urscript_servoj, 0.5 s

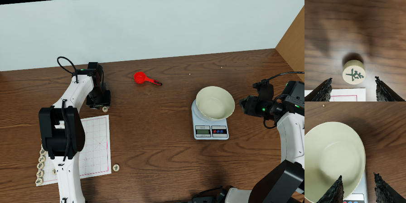R joints -35 84 62 -35 -29 -15, 338 -399 178, 67 12 -74, -13 -95 -27, 32. L joints -7 136 113 -65 1 -7, 466 193 39, 4 0 -100, 1 -100 0, 39. Camera 23 -15 813, 50 -3 -87, -10 -99 -2
servoj([-0.6154, 1.4744, 1.0814, -0.6176, -0.5138, -0.2606]) # right
rq_move(166) # right
servoj([-0.1264, 2.3725, 1.9782, -1.1323, 0.0103, -0.1199]) # left
rq_move(148) # left

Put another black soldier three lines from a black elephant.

servoj([-0.1268, 2.3900, 1.9385, -1.0870, 0.0108, -0.1303]) # left
rq_move(146) # left
